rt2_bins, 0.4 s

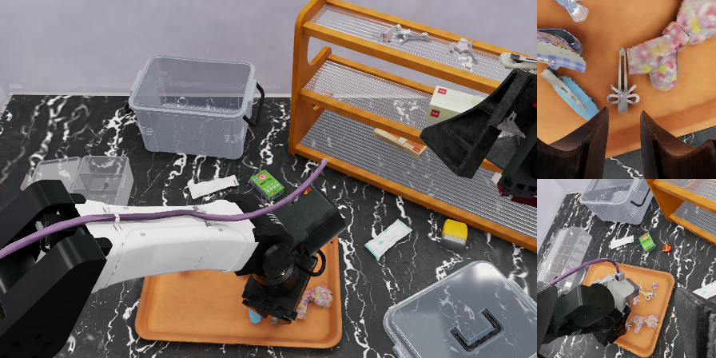R 261 -205 362, 88 43 -21, 28 -82 -49, 92. L 227 -15 28, 25 -15 -96, -43 -90 2, 23. Camera -115 -3 734, 65 0 -76, 1 -100 0

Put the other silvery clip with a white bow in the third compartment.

0 128 128 128 128 128 128 0 128 128 127 128 128 128 191
